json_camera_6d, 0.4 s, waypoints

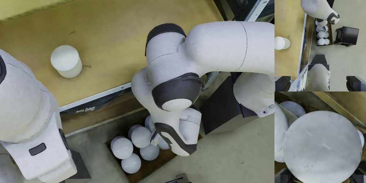R 124 154 1217, 14 32 94, 56 -80 20, 76. L -158 65 507, -2 28 96, 47 85 -24, 78. Camera 1409, 0 -30 -95
{"right": {"position": [0.124, 0.154, 1.217], "rotation": [-0.816, -0.499, 0.292, 0.561, -0.804, 0.196], "gripper": 0.076}, "left": {"position": [-0.158, 0.065, 0.507], "rotation": [0.885, -0.443, 0.146, 0.466, 0.852, -0.239], "gripper": 0.078}}

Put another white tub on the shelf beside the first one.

{"right": {"position": [0.112, 0.122, 1.101], "rotation": [-0.813, -0.507, 0.287, 0.569, -0.796, 0.204], "gripper": 0.060}, "left": {"position": [-0.158, 0.065, 0.507], "rotation": [0.884, -0.443, 0.147, 0.466, 0.852, -0.239], "gripper": 0.078}}
